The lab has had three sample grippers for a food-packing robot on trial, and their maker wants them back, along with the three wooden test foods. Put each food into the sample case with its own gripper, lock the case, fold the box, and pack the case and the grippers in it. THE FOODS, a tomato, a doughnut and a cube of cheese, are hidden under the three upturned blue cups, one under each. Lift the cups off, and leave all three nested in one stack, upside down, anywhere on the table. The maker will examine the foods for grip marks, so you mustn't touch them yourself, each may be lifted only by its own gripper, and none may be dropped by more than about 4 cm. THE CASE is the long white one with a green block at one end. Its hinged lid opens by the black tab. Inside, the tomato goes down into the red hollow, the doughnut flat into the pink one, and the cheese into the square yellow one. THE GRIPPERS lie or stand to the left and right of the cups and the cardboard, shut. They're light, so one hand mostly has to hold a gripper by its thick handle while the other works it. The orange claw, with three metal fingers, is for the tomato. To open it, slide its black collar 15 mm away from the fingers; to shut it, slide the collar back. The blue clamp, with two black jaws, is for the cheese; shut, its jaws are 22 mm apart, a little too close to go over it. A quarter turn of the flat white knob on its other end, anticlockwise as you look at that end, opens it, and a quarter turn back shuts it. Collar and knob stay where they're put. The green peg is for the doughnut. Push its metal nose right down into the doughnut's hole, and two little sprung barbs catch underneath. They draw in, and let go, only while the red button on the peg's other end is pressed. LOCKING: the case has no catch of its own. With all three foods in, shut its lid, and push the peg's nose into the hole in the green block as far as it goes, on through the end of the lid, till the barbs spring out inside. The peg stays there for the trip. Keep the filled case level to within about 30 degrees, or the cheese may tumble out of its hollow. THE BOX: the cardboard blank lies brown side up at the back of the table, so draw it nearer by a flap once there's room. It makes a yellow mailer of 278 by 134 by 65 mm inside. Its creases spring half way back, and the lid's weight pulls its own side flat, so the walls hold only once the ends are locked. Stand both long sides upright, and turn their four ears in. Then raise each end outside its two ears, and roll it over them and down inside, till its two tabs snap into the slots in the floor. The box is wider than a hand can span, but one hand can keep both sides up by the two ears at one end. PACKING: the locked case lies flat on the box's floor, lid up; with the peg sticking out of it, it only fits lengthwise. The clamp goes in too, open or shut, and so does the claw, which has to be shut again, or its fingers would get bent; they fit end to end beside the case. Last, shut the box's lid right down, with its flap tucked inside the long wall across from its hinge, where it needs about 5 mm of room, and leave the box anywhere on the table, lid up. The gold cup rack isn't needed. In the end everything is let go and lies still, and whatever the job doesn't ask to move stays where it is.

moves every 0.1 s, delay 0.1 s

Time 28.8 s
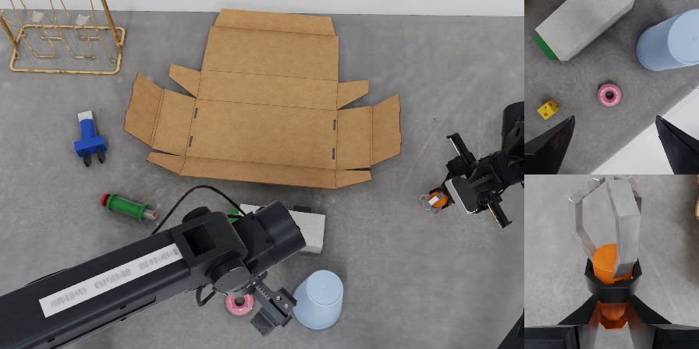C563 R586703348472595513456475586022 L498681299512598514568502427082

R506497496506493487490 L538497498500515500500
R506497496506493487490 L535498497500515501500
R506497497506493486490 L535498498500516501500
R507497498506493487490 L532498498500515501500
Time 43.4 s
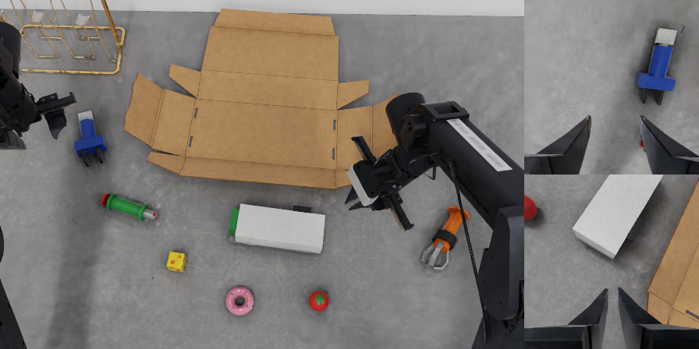C563 R540698340453588489464493593006 L407688364495600508592501539049

R477502502492507511500 L515519524498505500500
R484501501494505508500 L510514514498504500500
R486501501495504507500 L508511511498503500500
R488501501495504507500 L507510511498503500500
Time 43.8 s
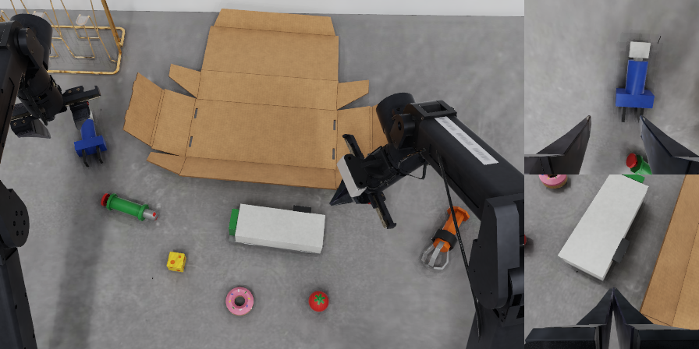C563 R533699341444581486471496596000 L413694372496600508594501534049

R487502501496503507500 L507512511498503500500
R489501501496503506500 L507512508497503500500
R491501500497502505500 L505509506
R492501500497502504500 L504509504
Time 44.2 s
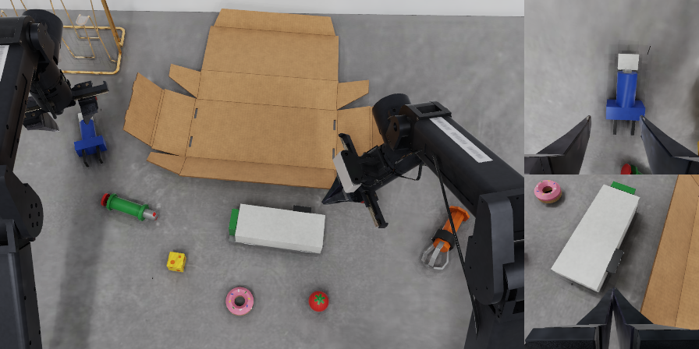C563 R530699341439577485474498597000 L415697377496600507595501531049

R493502500497502504500 L503508503
R493502500497502504500 L503508504498502500500
R493502500497502504500 L504508504
R493502499497501503500 L504508502
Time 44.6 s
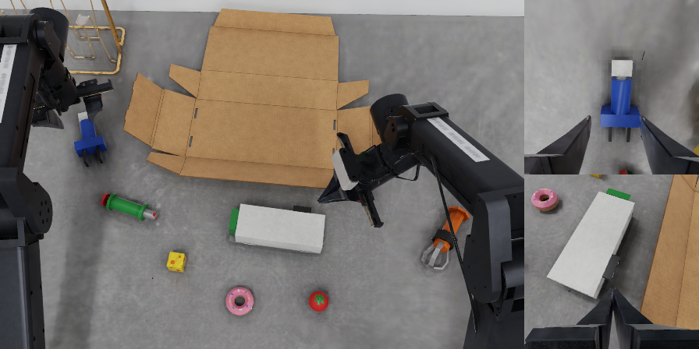C563 R528699342436575485477499597000 L416698379497600507595501530049

R495502499497501502500 L502506499
R497502499 L501505498
R498502499 L500504498
R498502499 L500504499
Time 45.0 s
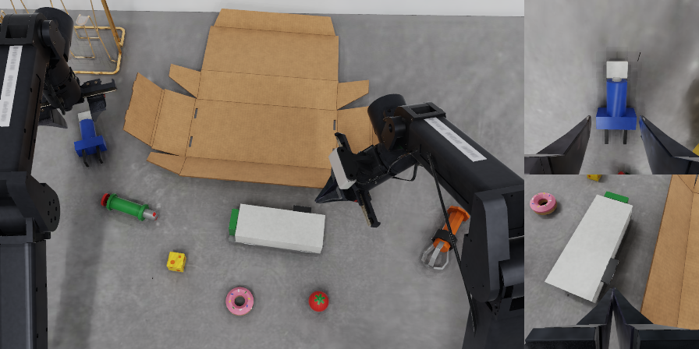C563 R527699342435575485477500597000 L417699379497600507596501529049

R498502499 L500504499
L500505499
L499504499
L500501499
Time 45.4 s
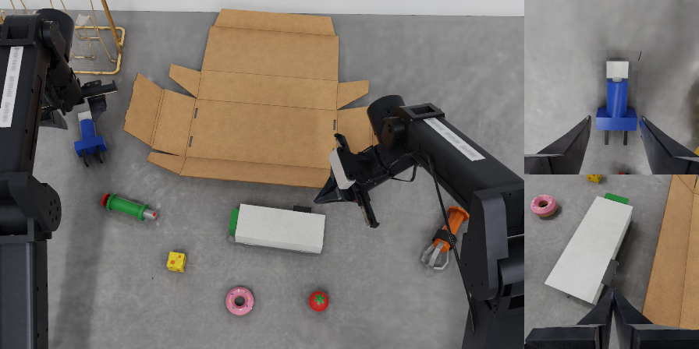C563 R527699341434574484478501597000 L417700379497600505596501529049

hold
hold
hold
L500498502
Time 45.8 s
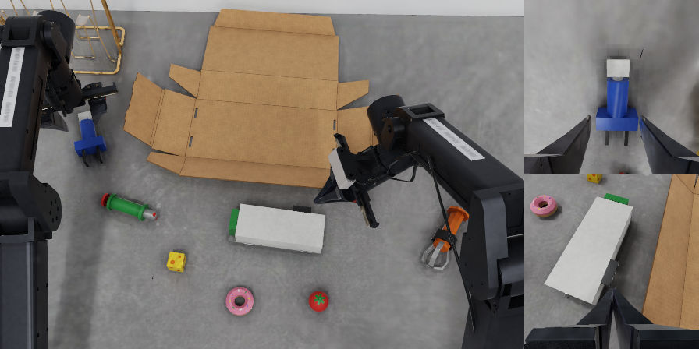C563 R527699341434574484478501597000 L418700379497600504596502529049

hold
hold
L500503498
L500503499
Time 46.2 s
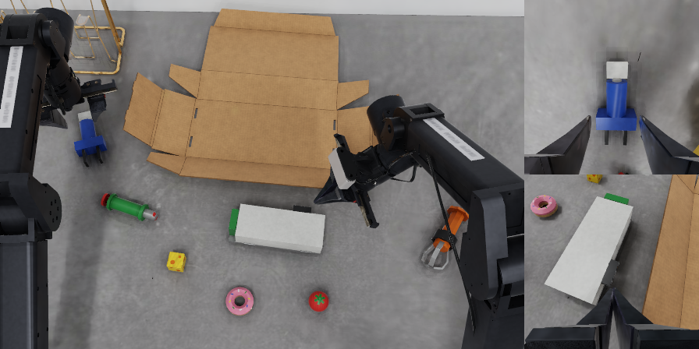C563 R527699341434574484478501597000 L417699379497600506596501529049

hold
hold
hold
hold
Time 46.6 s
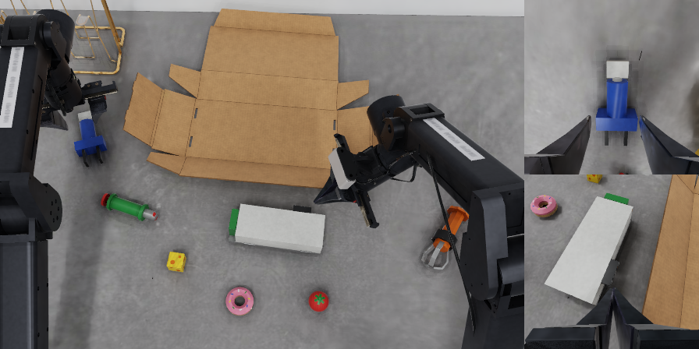C563 R527699341434574484478501597000 L417700379497600505596502529049

hold
hold
hold
R496508501 L499505504501501500500
R491515502 L498510508501502500500
